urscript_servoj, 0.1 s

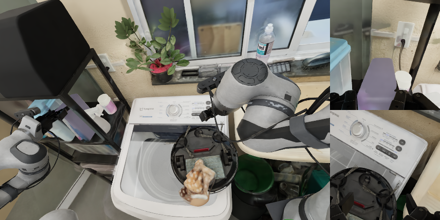R joints 35 -27 -13 -166 -31 160 38, 389 -156 409, 40 8 -91, 19 -98 0, 88. L joints -74 -71 102 -134 23 185 52, 640 542 456, 88 -34 -32, -32 -94 12, 50. Camera -18 -19 998, 65 8 -76, -16 -96 -23
servoj([0.6107, -0.4737, -0.2318, -2.8960, -0.5402, 2.7994, 0.6551]) # right
rq_move(0) # right
servoj([-1.2975, -1.2429, 1.7776, -2.3413, 0.3981, 3.2272, 0.9063]) # left
rq_move(112) # left

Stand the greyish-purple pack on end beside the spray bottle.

servoj([-1.2672, -1.3499, 1.8054, -2.3348, 0.4640, 3.2367, 1.0005]) # left
rq_move(229) # left
